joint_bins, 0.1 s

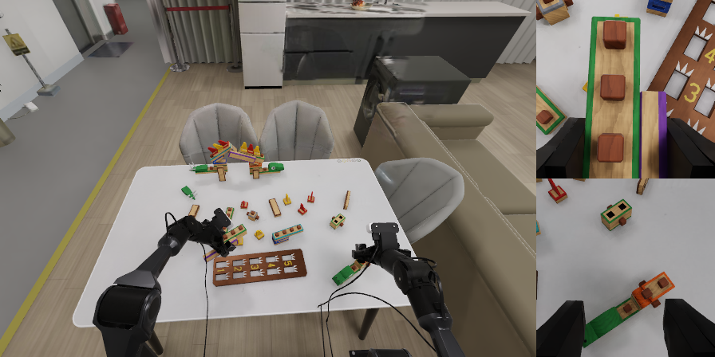R joints -3 55 -46 0 43 0, 270 -304 233, 67 -4 -74, -4 -100 1, 50. L joints -8 100 -67 -34 46 70, 375 148 122, 27 -44 -86, -85 -53 0, 47. Camera -68 23 907, 69 -3 -72, -5 -100 0

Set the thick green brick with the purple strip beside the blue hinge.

128 128 128 128 128 128 160 122 132 122 129 132 130 4
